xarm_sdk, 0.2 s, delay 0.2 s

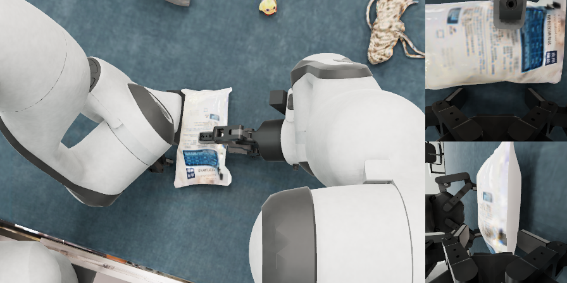R 356 29 49, -18 83 -53, 14 -51 -85, 70. L 345 118 7, 7 -32 -95, -98 -22 0, 85. Camera 125 -43 1022, 23 8 -97, 32 -95 0
right.set_servo_cartesian([356.3, 29.3, 49.2, -121.9, -1.3, 12.9])
right.set_gripper_position(699)
left.set_servo_cartesian([344.7, 118.1, 7.0, 179.9, -18.9, -77.3])
left.set_gripper_position(850)

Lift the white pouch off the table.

right.set_servo_cartesian([341.5, 61.7, 64.6, -122.6, 0.1, 12.4])
right.set_gripper_position(700)
left.set_servo_cartesian([343.7, 116.2, 2.1, 179.8, -19.2, -77.5])
left.set_gripper_position(849)
